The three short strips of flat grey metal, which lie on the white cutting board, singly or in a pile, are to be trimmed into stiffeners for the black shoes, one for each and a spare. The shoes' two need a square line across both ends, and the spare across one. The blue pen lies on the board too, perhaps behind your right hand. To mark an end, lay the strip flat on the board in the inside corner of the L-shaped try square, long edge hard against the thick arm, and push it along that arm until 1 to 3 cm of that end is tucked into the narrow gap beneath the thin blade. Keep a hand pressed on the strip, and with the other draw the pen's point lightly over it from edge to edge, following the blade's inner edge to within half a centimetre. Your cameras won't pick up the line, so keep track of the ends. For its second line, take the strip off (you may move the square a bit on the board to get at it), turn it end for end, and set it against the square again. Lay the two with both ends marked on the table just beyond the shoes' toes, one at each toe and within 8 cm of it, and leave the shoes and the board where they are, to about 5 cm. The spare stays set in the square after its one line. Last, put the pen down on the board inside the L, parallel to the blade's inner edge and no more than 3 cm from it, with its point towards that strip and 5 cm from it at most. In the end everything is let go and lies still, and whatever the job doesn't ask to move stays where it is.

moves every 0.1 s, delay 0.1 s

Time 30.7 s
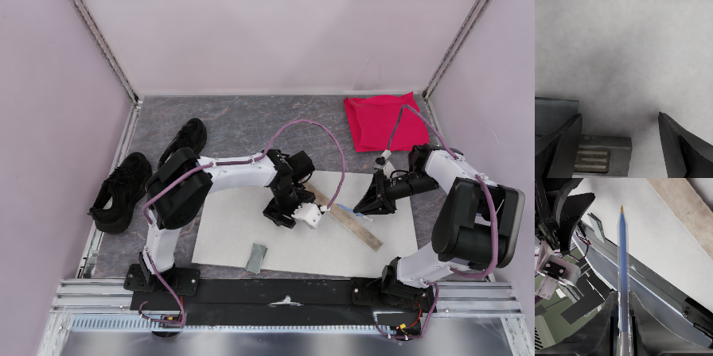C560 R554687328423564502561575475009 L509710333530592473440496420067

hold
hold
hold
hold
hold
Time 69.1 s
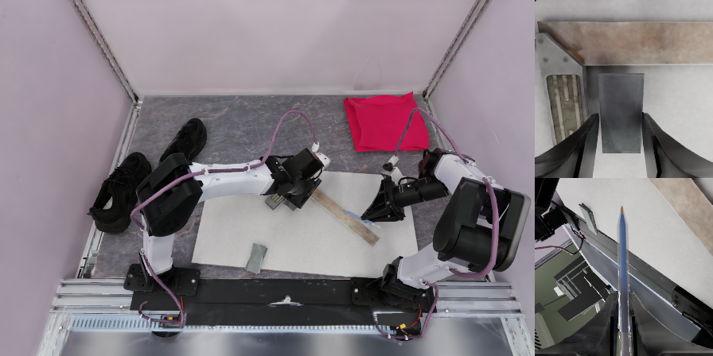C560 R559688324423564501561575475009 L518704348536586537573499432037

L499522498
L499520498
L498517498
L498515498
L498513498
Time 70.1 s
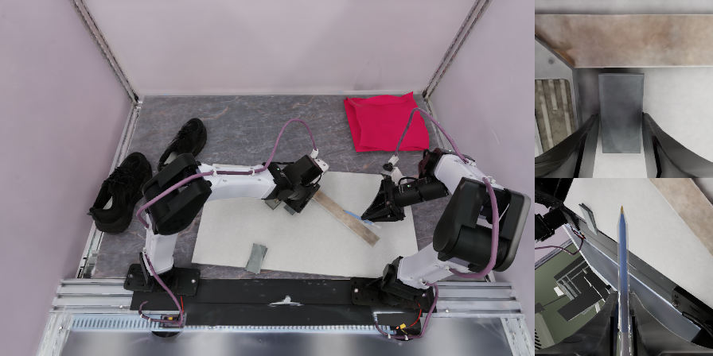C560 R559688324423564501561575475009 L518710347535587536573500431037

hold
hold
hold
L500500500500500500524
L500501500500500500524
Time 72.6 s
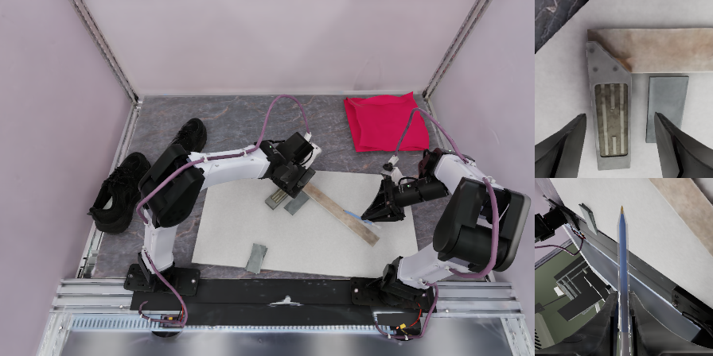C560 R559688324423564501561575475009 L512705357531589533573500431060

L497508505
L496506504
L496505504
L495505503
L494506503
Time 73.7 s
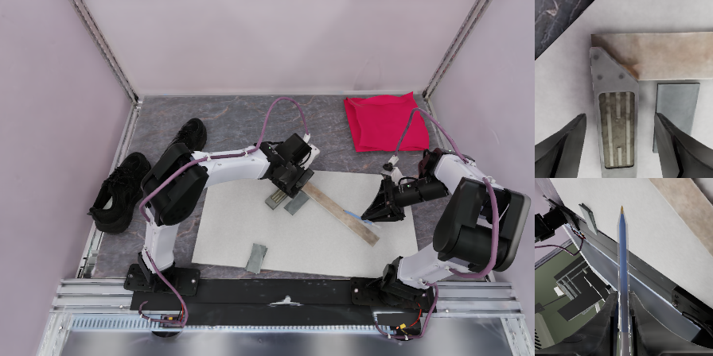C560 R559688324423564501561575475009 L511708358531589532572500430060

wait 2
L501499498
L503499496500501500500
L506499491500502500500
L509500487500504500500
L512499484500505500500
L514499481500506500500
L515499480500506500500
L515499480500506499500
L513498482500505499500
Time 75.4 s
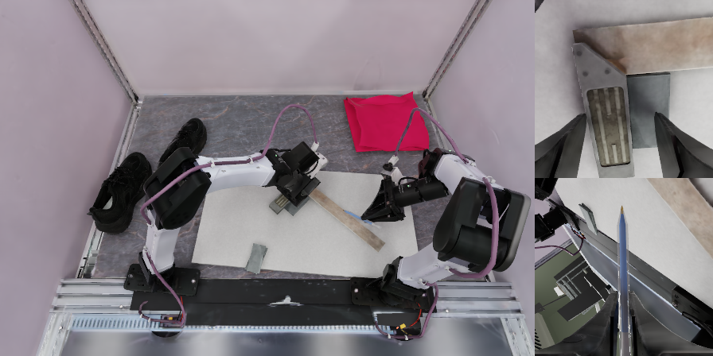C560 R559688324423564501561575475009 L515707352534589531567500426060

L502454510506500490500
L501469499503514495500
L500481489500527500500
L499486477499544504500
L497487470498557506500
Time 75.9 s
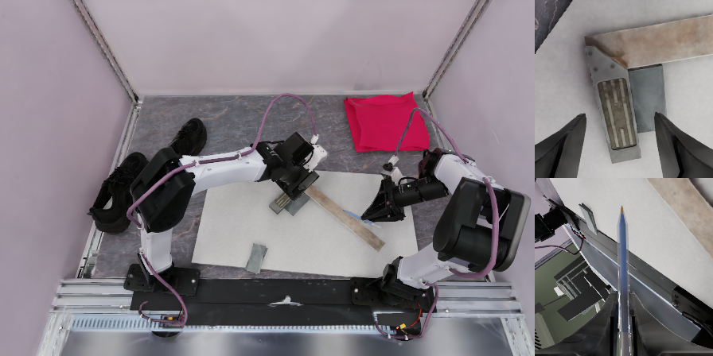C560 R559688324423564501561575475009 L514700353541587528557499418060

L497486466500565508500
L498485464501570508500
L497490463503571509500
L494497460503571510500
L494506462502561510500
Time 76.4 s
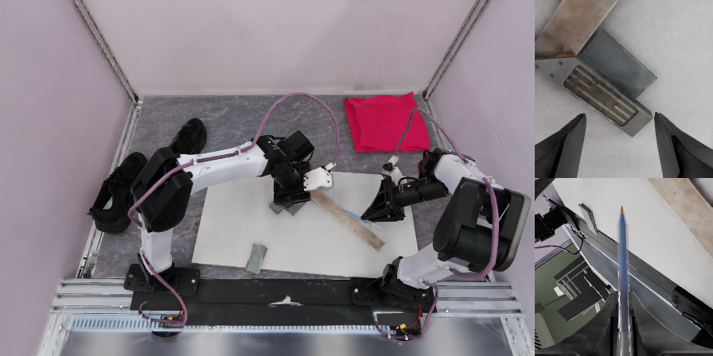C560 R559688324423564501561575475009 L511699342537593495480503402060

L495510467502551508500
L498512480501533504500
L500513488500520501500
L501511492499511500500
L500511492498506501500
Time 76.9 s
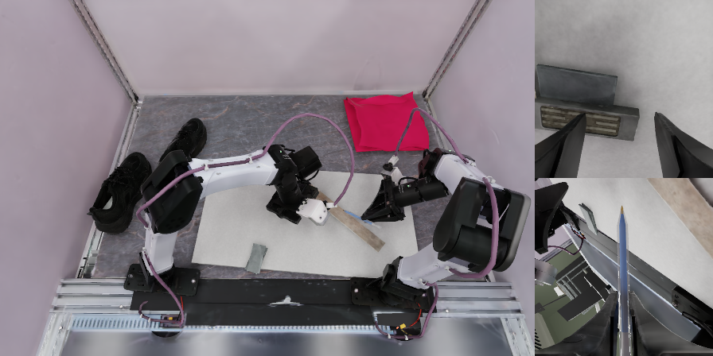C560 R559688324423564501561575475009 L510703336527595485443503418060

L502506493498504500500
L503503493498503500500
L502501493498502500500
L501501492497502500500
L501501492497502500500
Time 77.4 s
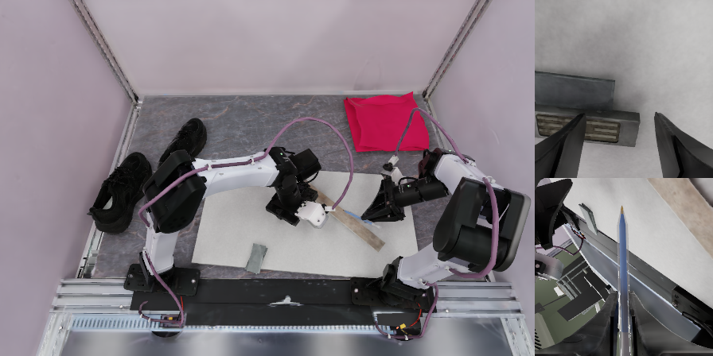C560 R559688324423564501561575475009 L510705336526595485441503420060

L501501492497502500500
L501501493
L501501494
L500500495
L499499497
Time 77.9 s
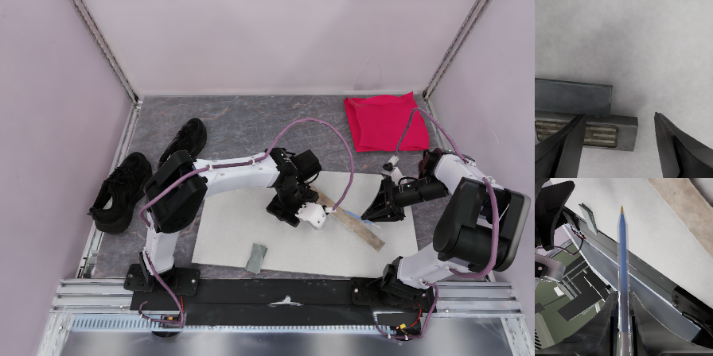C560 R559688324423564501561575475009 L510705335526595482439502420060

L499499499
hold
hold
hold
hold
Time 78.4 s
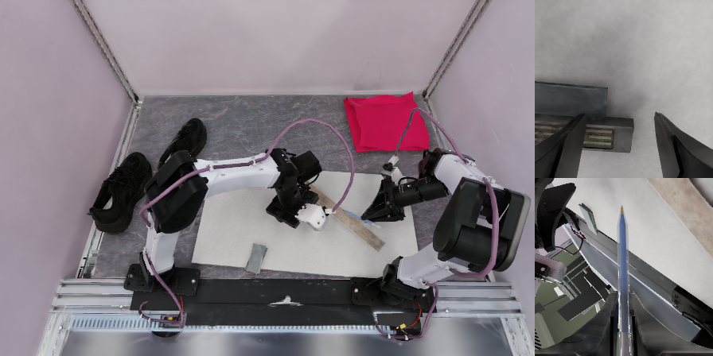C560 R559688324423564501561575475009 L510706334525595481439500421060

L501498501
L501498501
L501499501
L501499501
L501498501
L501499501501500499460
L501501501501501499460
L501503500501502500460
L501506500501502500483
L501509500501502500489
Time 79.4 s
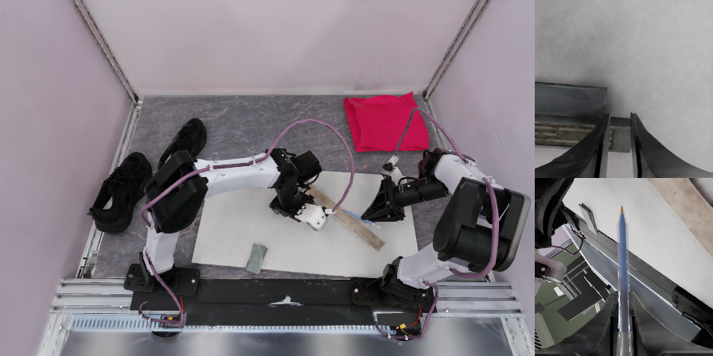C560 R559688324423564501561575475009 L510706334525595481439500421012

L501513500
L500515500
L499517499
L498514499
L498511499
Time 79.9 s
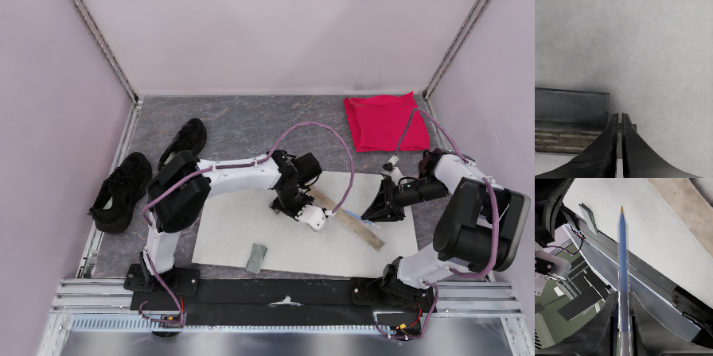C560 R559688324423564501561575475009 L511708334525595481438501422002

L499509499
L498508499
L498508499
L497508498
L497507498
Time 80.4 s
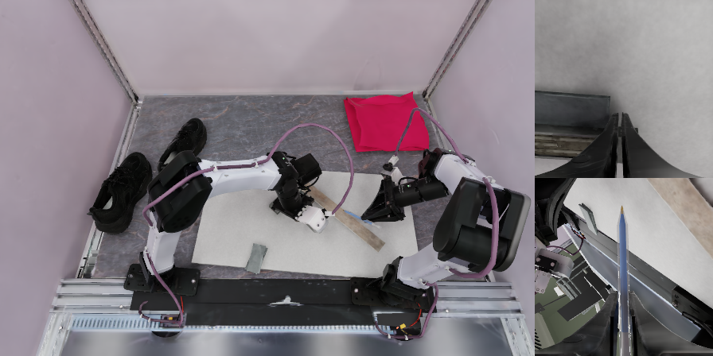C560 R559688324423564501561575475009 L511709334526595481438502422002

L499504499
hold
hold
hold
hold
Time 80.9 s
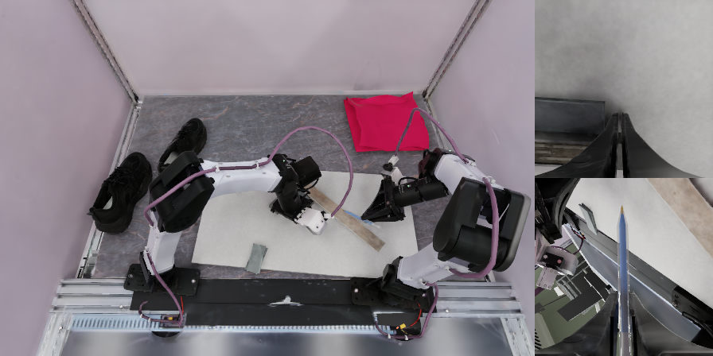C560 R559688324423564501561575475009 L510711333525595481437501422002

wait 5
L500499501500500500540
L500499501500500500540
L500499501500500500540
L500499501500500499528
L500499501500500499523
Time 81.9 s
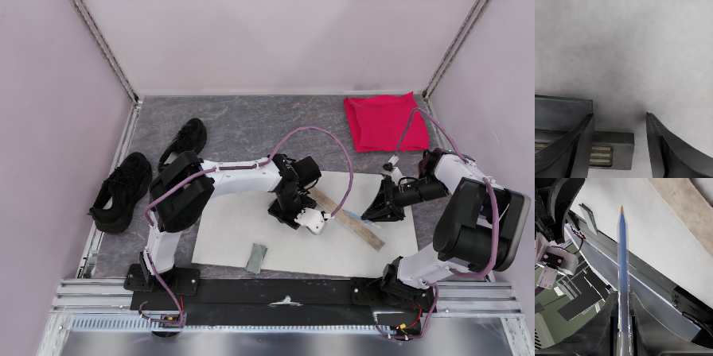C560 R559688324423564501561575475009 L510711333524595481437501422057

L500499501500500499511
hold
hold
hold
hold
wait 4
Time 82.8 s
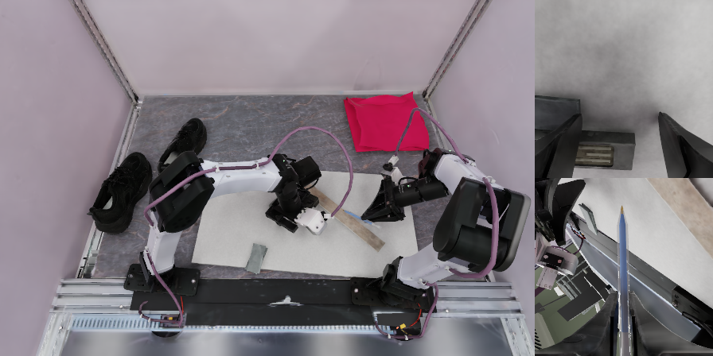C560 R559688324423564501561575475009 L510711334525595481437501422067

hold
hold
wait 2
L499494498500499500493
L498490497500499499493
L498475497502499497495
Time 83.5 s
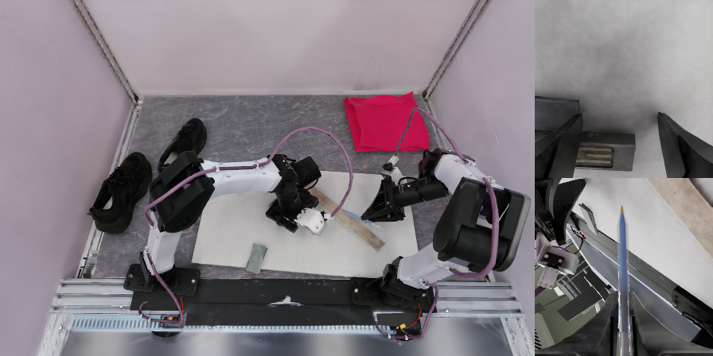C560 R559688324423564501561575475009 L510711334525595481437501422064

L498461497503499494500
L500452499505499491500
L501451499506499490500
L500467499503498493500
L498483498501498497500
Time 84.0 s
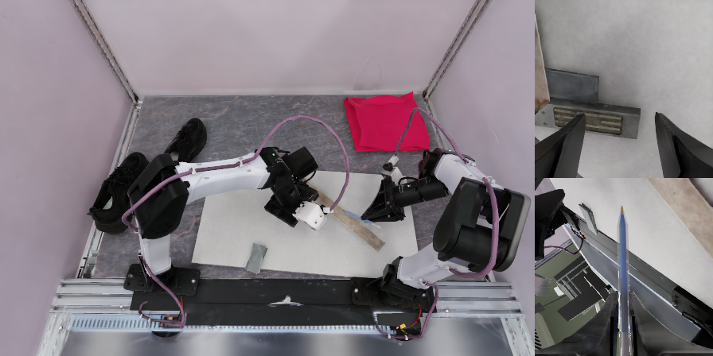C560 R559688324423564501561575475009 L512696334537592488438515423061

L499496503496488499500
L500500509493478498500
L504499519489461492500
L508499528487448487500
L509499535487438482500
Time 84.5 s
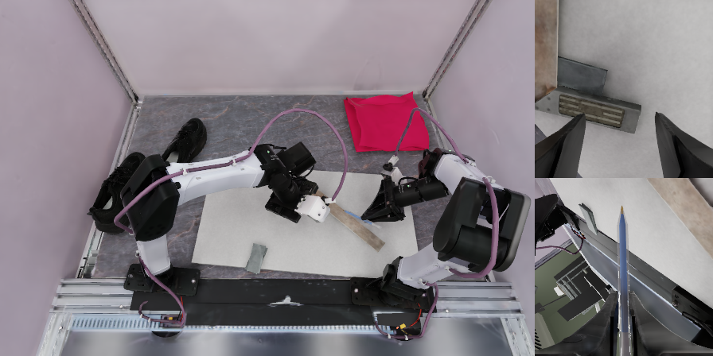C560 R559688324423564501561575475009 L511696336541591491453512412061

L514493538489433478500
L517488540494431475500
L519483545498429473500
L517485545502432475500
L515488545504437477500
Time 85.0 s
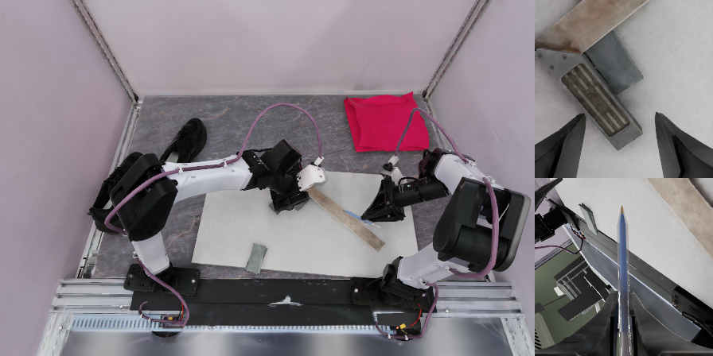C560 R559688324423564501561575475009 L512699345554583516526502403061

L512495537505451484500
L509502528504465489500
L507510518502478495500
L504521511500486499500
L502520508500490501500
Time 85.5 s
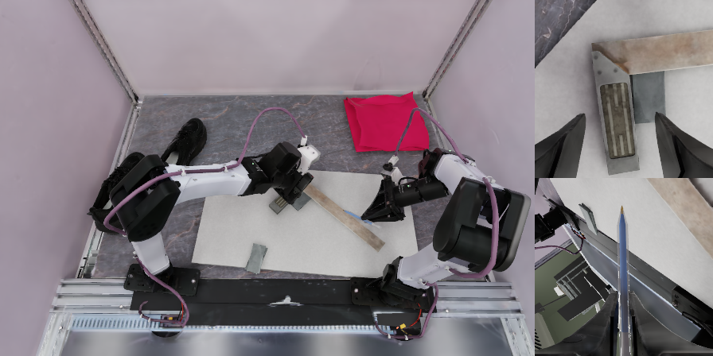C560 R559688324423564501561575475009 L514700354550575542566498425061

L501514507501493501500
L503505507502494499500
L504502507502495499500
L504502506502495499500
L503502506502495499500
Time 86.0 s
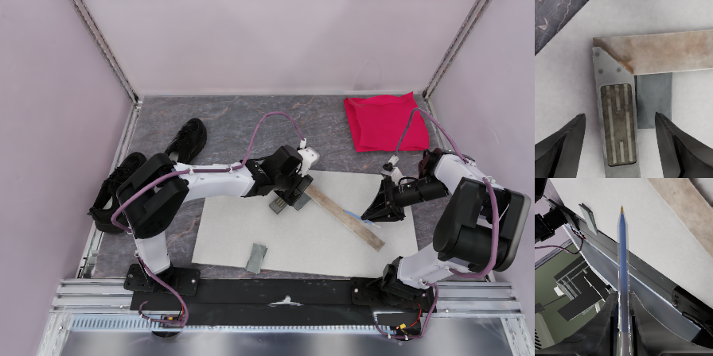C560 R559688324423564501561575475009 L514703354548577543568498427061

L503502506502496499500
L503501505501497499500
L502500503
L502499502
L502498501
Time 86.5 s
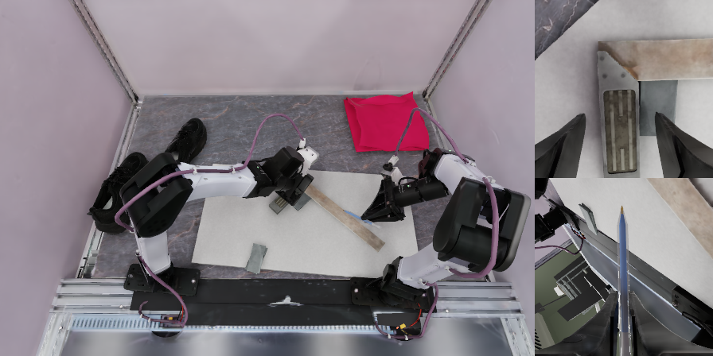C560 R559688324423564501561575475009 L514705355547576545571499430061

L501498501
L501498501
L501498500
L501498500
L501498500
L501498500
L501498500
L501498500
R495500503 L501500500
R489500507499500499493 L501501499500500500500
R477501515497500497493 L501504498499499501500
R465502523497500496493 L501507497499498502500
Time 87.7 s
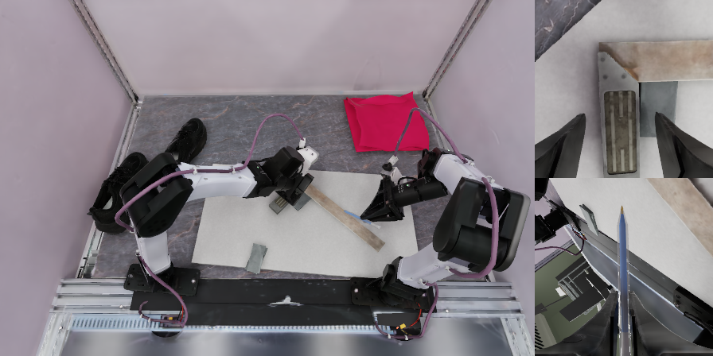C560 R556688324423564499562574474009 L514704356547576546571498430061

R458501531496502495493 L500511497498498503500
R456500538496504495493 L498513497498498503500
R457500542496506495493 L496513498498498503500
R457502542495507495493 L496512499498498503500
R464503535496507496493 L496510499499498503500
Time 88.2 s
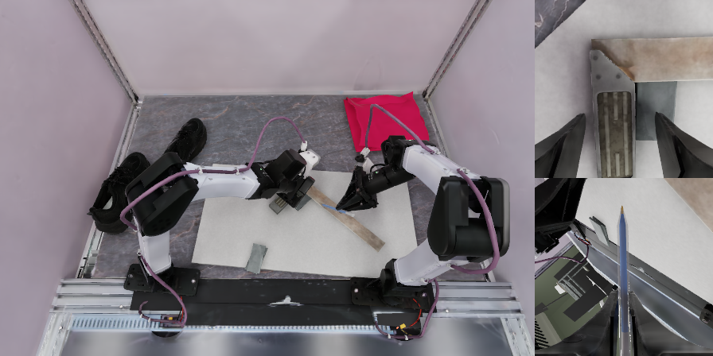C560 R541688332427568493567568470009 L515707355545577544571499430061

R471503530497506496493 L496509499499498503500
R483502522500505497493 L496506500
R491501517501503498493 L497504500
R496500512503502499493 L497504500
R497500510503501499493 L497504499
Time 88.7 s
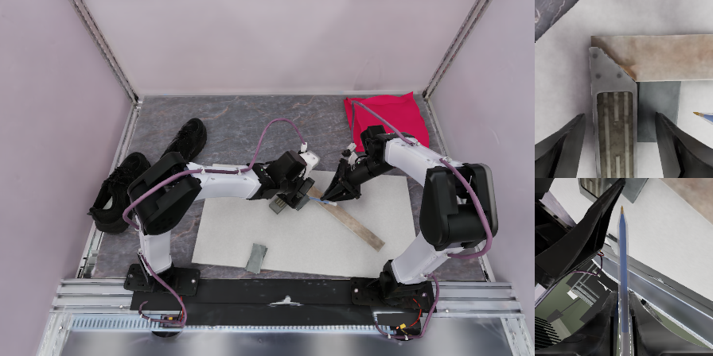C560 R533689338429570491567564462009 L515709354544578544572499430061

R497500509504500499493 L497504500
R497500508504500499493 L497504499
R497500507504499499493 L497504499
R498500505 L497504499
R499500503 L497504499
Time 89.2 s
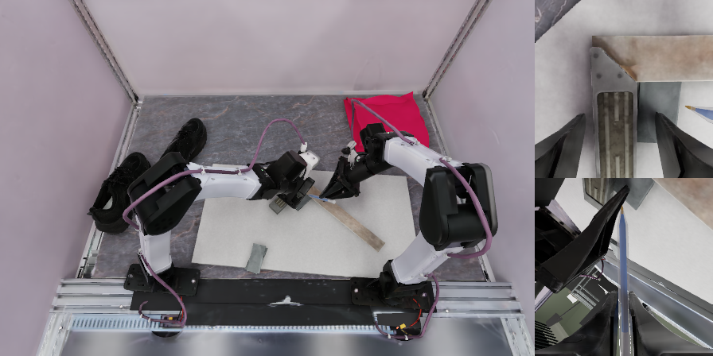C560 R533689340430571494568564464009 L515709355544578545572499431061

R500501501 L497504499
L498504499
L497504499
L497504499
L497504499
L497504499
L497503499
L497503499
L497503499
L497503499
R498502500 L498503499499501501479
R496504501 L498503499499501501479
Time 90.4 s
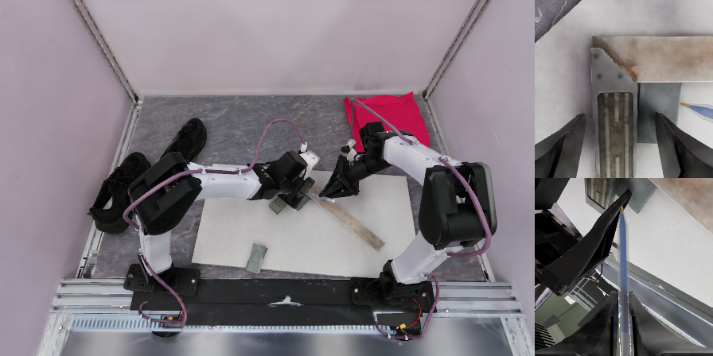C560 R533689340430571494568564464009 L515709354544578545573499431058

R493508504 L497503499500501501485
R492511507 L498503497
R493512508 L498503496
R495511508 L498503496
R497509508 L498503496
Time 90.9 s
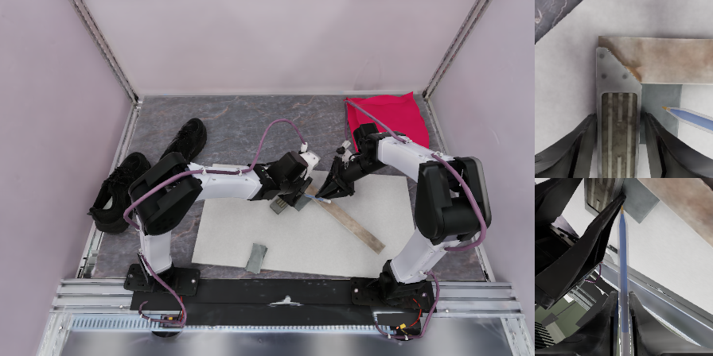C560 R530693342430571493568564465009 L515709355543578546573500432042

R498508506 L498503496
R499506505 L498503497
R499505503 L498503497
R499503502 L498503497
R500502501 L498503497
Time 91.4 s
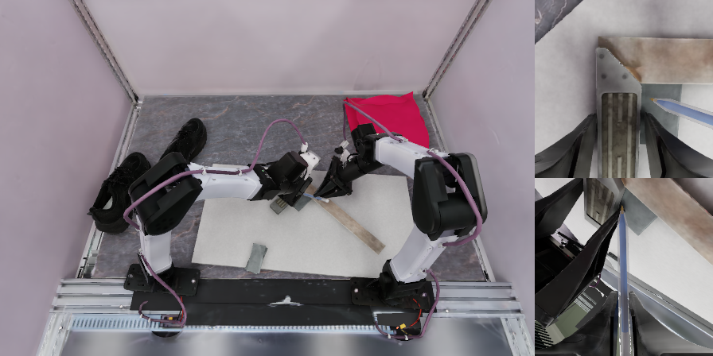C560 R530694343430571493568564465009 L515709355543578546573500431042

L498503497
L498503497
L498503497
L498503497
L498503497
L498503497
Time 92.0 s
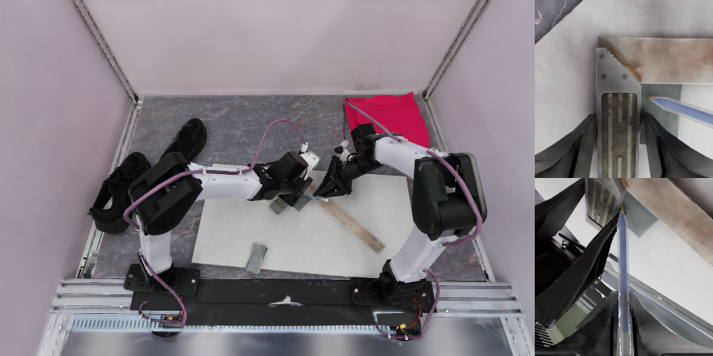C560 R529695344430571494568564465009 L515709355543578546572500431042

R500501499 L498503497
R500501498 L498503497
R500501498 L498503497
R500501498 L498503497
L498503497
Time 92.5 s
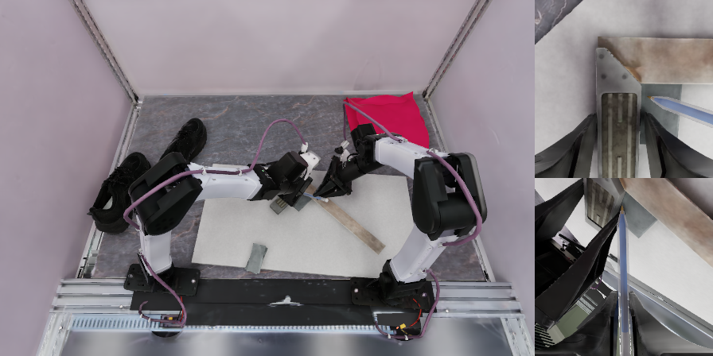C560 R530695344430571494568564464009 L515709355543578546572500431042

L498503497
L498503497
R500500500 L498503498
R500501501 L499503499
R500501502501500500493 L499502499
R500502503502500499493 L500502500
R500503504503500499493 L499502500
R500504504503500498493 L500502500
R500503504503500498493 L500502500
R499503504503499498493 L500502500
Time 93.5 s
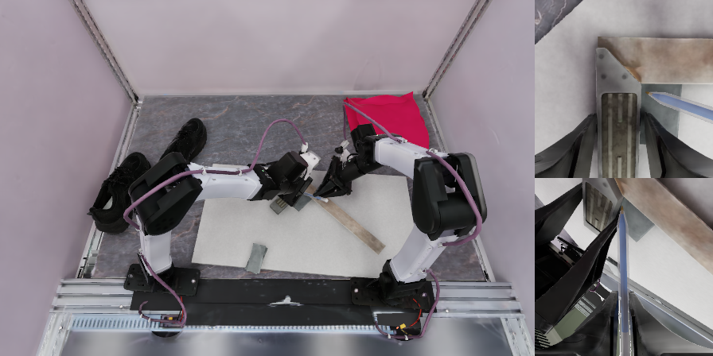C560 R530696344431572495569564465009 L515709355543578546572500431042

R499503504503499498493 L500502500
R499503503503499498493 L499502500
R499503503503499497493 L499502500
R499503503503499497493 L500502500
R500503503503499497493 L500502500
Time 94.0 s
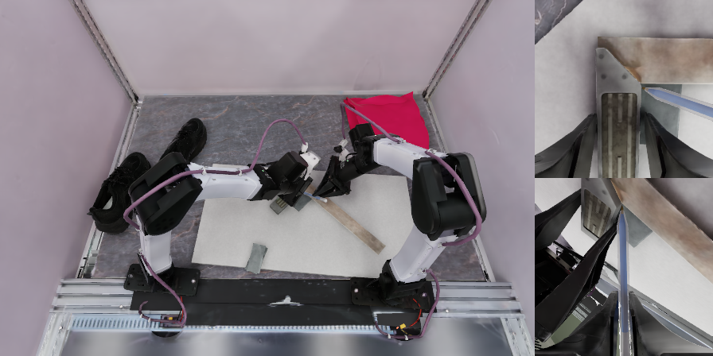C560 R529697345433574497571563468009 L515709355543578546572500431042

R501503504503499498493 L499502500
R502503504503500498493 L499502500
R502503505503500497493 L499502500
R503503504502501497493 L499502500
R504503503501501497493 L500502500
R505503502 L499502500
R506502501499502497493 L499502500
R508502500498502497493 L499502500
R509501499497503497493 L500502500
R511501497496503497493 L499502500
R512501495494503497493 L499502500
R513500494493504497493 L499502500
R514500494493504497493 L499502500
R514500493492504497493 L499502500
R513500492492504497493 L499502500
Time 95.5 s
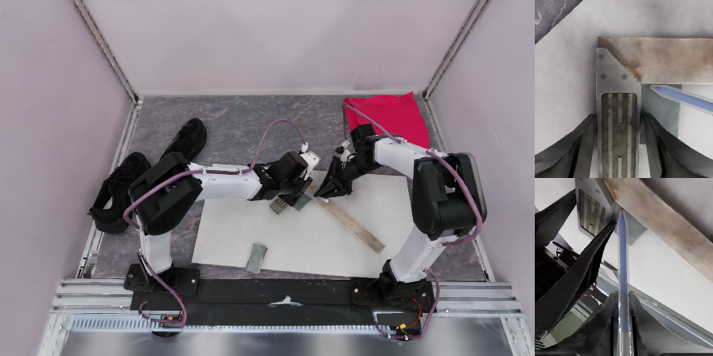C560 R531697344433574496570562465009 L515709355544578546572500431042

R514500492492504497493 L500502500
R514500492491504497493 L499502499
R514500491491504497493 L499502500
R514500491491504497493 L499502500
R513500491492504496493 L499502500
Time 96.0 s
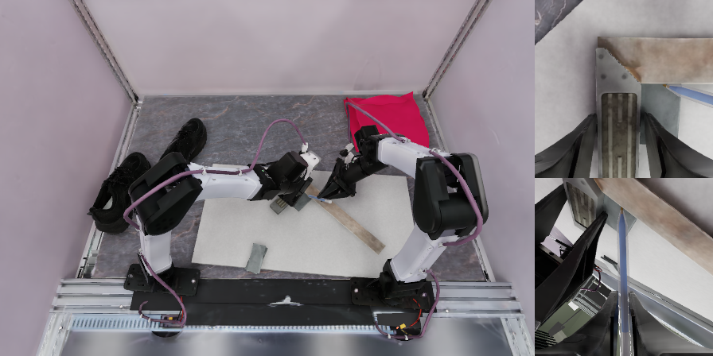C560 R533696343433574493569559459009 L515709355544578545572500431042

R512500491492504496493 L499502500
R511500491492503496493 L500498501500499500500
R511500491493503496493 L501495502501499499500
R510500492493502496493 L503489503501499498500
R509501493494502496493 L504484505502499497500
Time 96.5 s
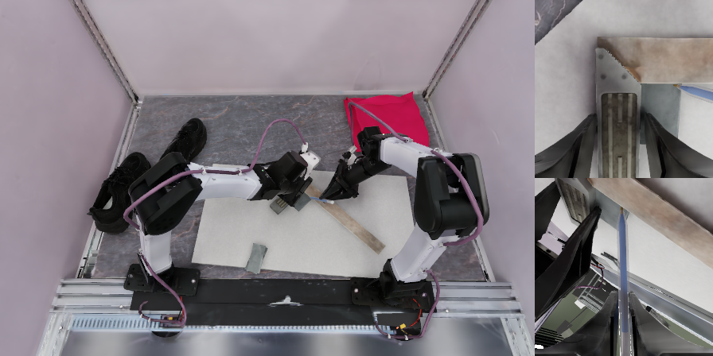C560 R534696342433574491569557456009 L515709355544578545572500430042

R509501493494502496493 L504484505502499497500
R509501493495502496493 L504484505502499497500
R509501493495502496493 L504484505502499497500
R508501494495502497493 L504484505502499497500
R505500495497501498493 L504484505502499497500
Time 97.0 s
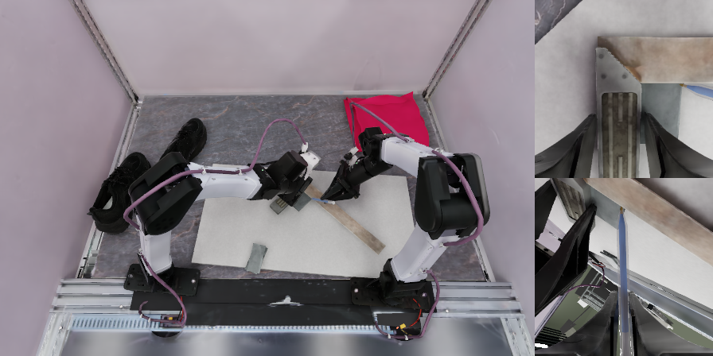C560 R535696341433574490569556453009 L515709355544578545572500430041

R503500497 L505484505503499496500
R500499502 L506485505503499496500
R498499503 L506485506504499495500
R498498503 L507485506503499495500
R498498503 L507485505503499495500
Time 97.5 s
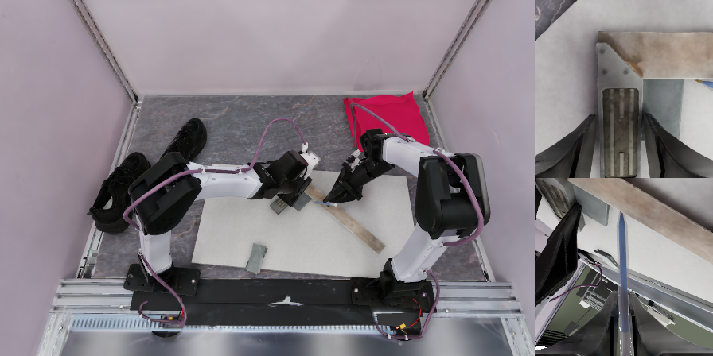C560 R537696339436576488570551451009 L514709354543579544572500430041

R498499503 L507487505503499495500
R498499503 L507490504503500496500
R499499503 L506494504502500497500
R499498502 L505497503
R499498501 L504498502
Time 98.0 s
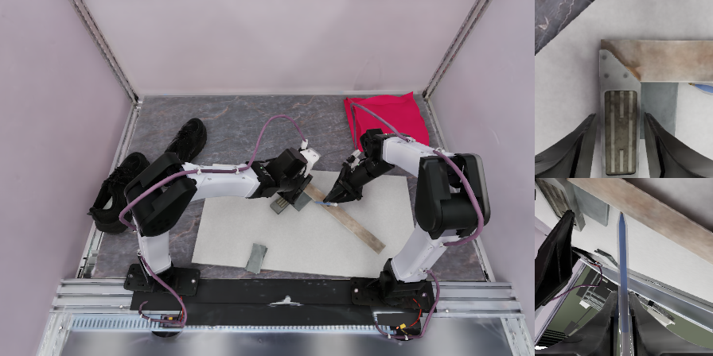C560 R537696339436576488570551451009 L515705355545577546572499430041

R499498501 L502500501
R499498501
R499499501
R499498501 L500502499
R499498501 L499502499
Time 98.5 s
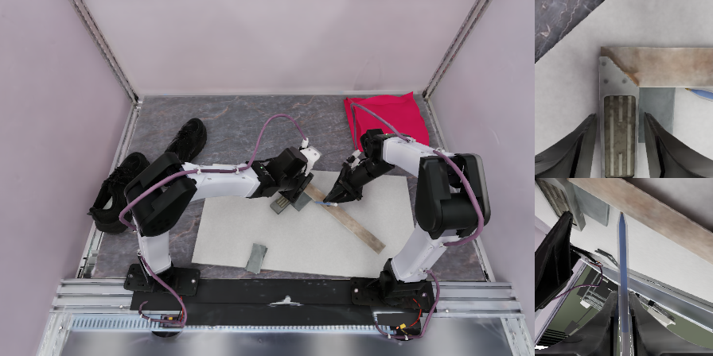C560 R537696339435575488570552451009 L516705356546576546572499430041

R499499501 L499502499
R499499501 L499502499
R499499501 L499502499
R499499501 L499502499
R499499501 L499502499
R498498499 L500499500500500500520
R497497497 L500496500500500499520
R496496493 L500487502502500497514
R495494491 L501478503503500496500
R498488488 L502475503503500495500
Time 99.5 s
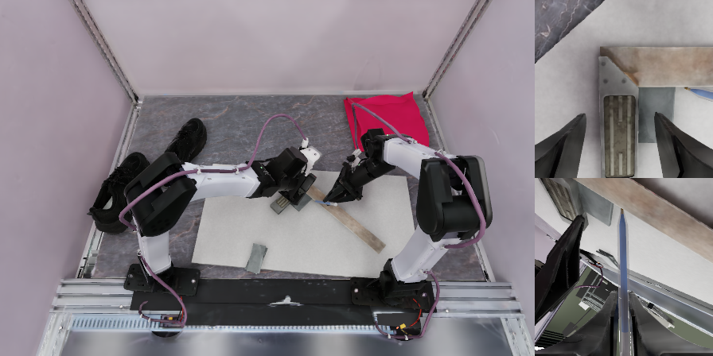C560 R537696339435575490569553452009 L516704356546575547572499430060

R501483486 L503476502503500495500
R515480479502497502493 L509485495501500498500
R528479472505496505493 L515493488498501500500
R547485464512493509493 L522498479496501502500
R558492458516491512493 L526506471494501504500
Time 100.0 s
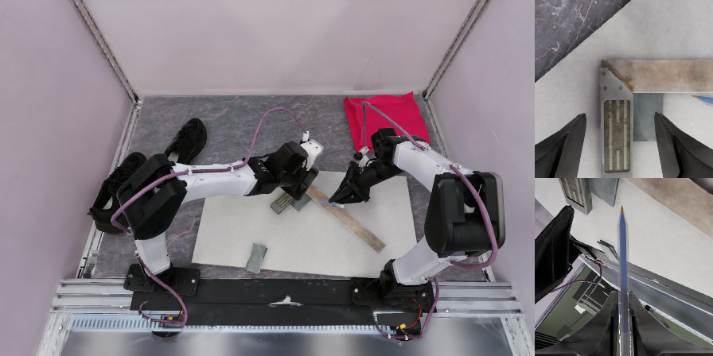C560 R544688335433574499567560457009 L520695356551571549571497430060

R550497459515488513493 L524518468492500507500
R537498463513487513493 L518528469491499510500
R517497473509486510493 L506536478492498511500
R504497480504489508493 L498538485493497511500
R497498485500491506493 L493536491494497510500
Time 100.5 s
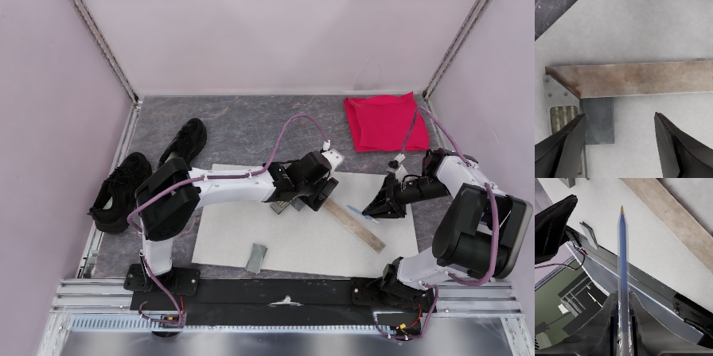C560 R560688326426567508564573474009 L530699347549576543569495428060

R495499489497494505493 L492533494495497509500
R495499490495496505493 L494526494496498508500
R495499491494498505493 L495521495497499506500
R496499493495499504493 L496517495498499505500
R497499495496499502493 L496515496498499505500
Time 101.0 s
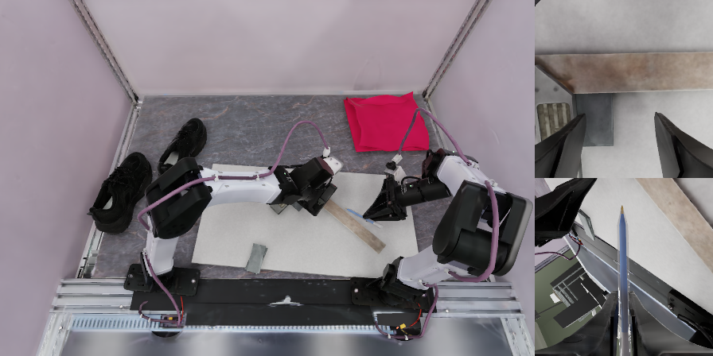C560 R560688324424565504562575476009 L529704346545579541571497429060

R498499498 L496515496498499505500
L496515495498499505500
L496514495498499505500
L496514495498499505500
L496513496498499504500
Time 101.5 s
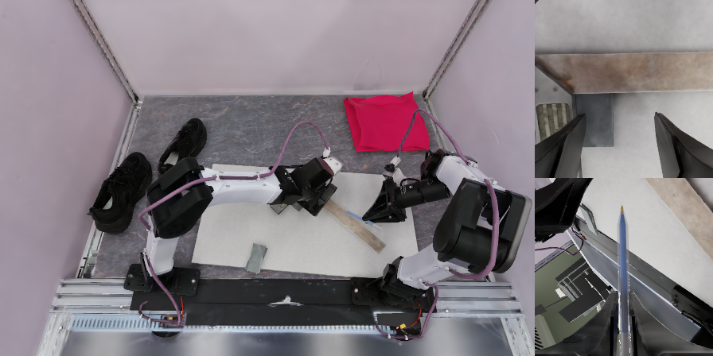C560 R559688323423564502561575474009 L528705346544580541571497430060

L497509497499500503500
L499503499
hold
hold
hold
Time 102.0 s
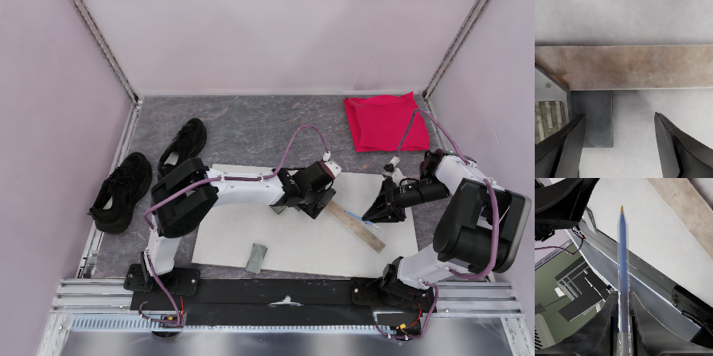C560 R559688323423564502561575475009 L527708345541582540571499430060

hold
L499499502500499499500
L498499505
L494499510500497499500
L491499515500495499500
L489499519500494499500
L486499524500493500500
L486499524500493500500
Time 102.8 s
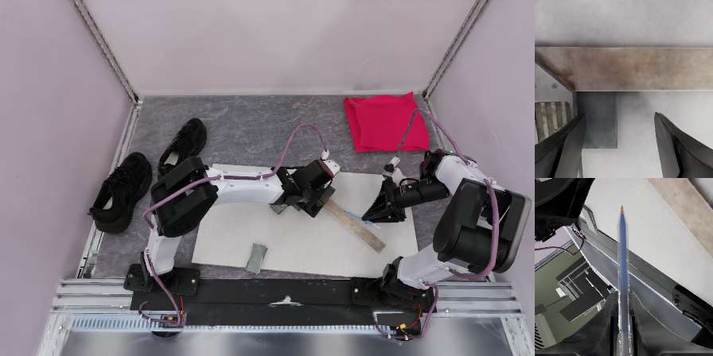C560 R559688323423564502561575474009 L526708347540582541573499432060

L487499520500494500500
L489500515500496500500
L491501512500497500500
L492502508
L494504506500499501500
